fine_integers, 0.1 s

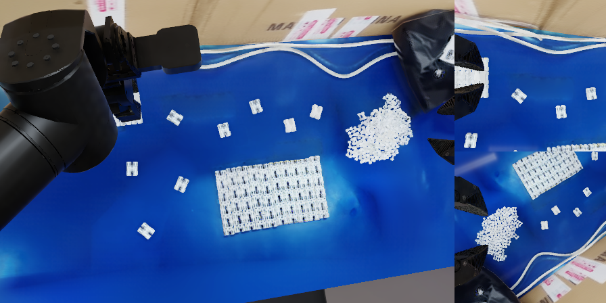R 266 -285 141, 18 29 -94, 86 -51 0, 43. L 375 144 39, 1 -26 -97, -100 -2 0, 19. Camera 184 179 851, 11 -20 -97, -14 -97 19
26620,-28516,14115,-25546,-14485,-4584,4344,37512,14394,3915,21077,-20600,2749,1909

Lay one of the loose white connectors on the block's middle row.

26643,-28504,14126,-25554,-14491,-4603,4496,37502,14387,3308,21058,-20615,2763,1218
